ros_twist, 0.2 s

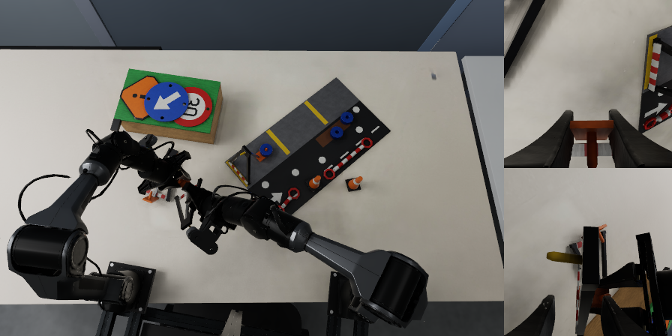R 197 118 156, 19 63 -75, 43 63 64, 34. L 278 171 100, 1 -48 -88, 50 -76 42, 28. Camera 43 -14 970, 30 0 -95, 4 -100 1

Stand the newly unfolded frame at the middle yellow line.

right_twist: {linear: {x: 0.000, y: 0.000, z: 0.000}, angular: {x: 0.00, y: 0.00, z: 0.00}}
right_gripper: {position: 0.034}
left_twist: {linear: {x: 0.000, y: 0.000, z: 0.000}, angular: {x: 0.00, y: 0.00, z: 0.00}}
left_gripper: {position: 0.000}
